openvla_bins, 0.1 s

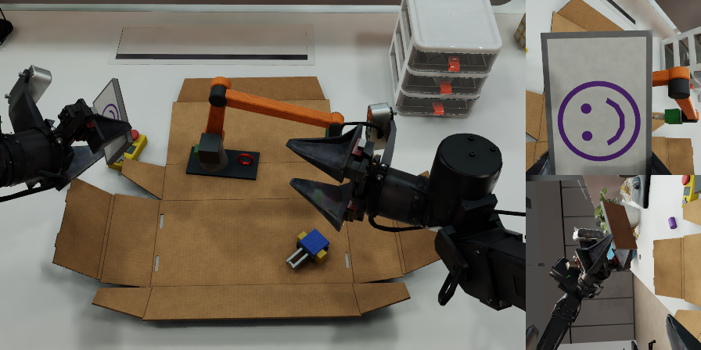R 43 -10 619, -93 -26 27, 10 52 85, 81. L -198 -46 685, 57 -23 79, 65 -46 -60, 59. Camera 698, 0 -58 -82

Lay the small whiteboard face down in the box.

128 128 128 129 129 127 237 143 132 119 127 146 123 135
